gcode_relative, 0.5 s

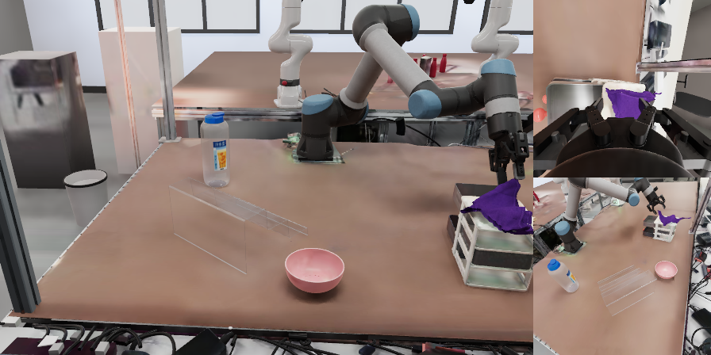R 698 417 212, 61 0 -79, 79 1 61, 69. Camera 1681 -124 632, -92 -4 -40, -4 100 0

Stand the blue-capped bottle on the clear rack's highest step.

G91 G1 X0.5 Y0.4 Z22.6 A-0.3 B-0.1 C0.1 S84.7
